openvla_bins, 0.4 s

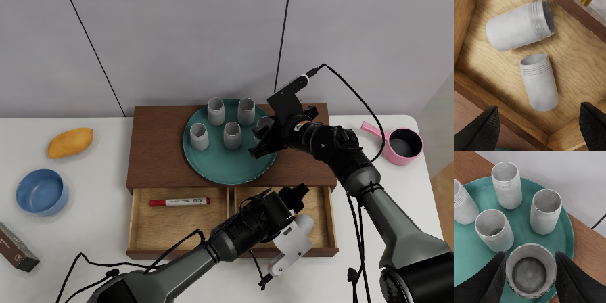R 81 -54 879, -43 -18 88, 79 -55 27, 39. L 103 133 872, 16 15 98, -76 65 2, 63. Camera 969, -2 -43 -90

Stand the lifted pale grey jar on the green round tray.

127 129 129 127 128 128 66 130 128 129 130 129 129 158
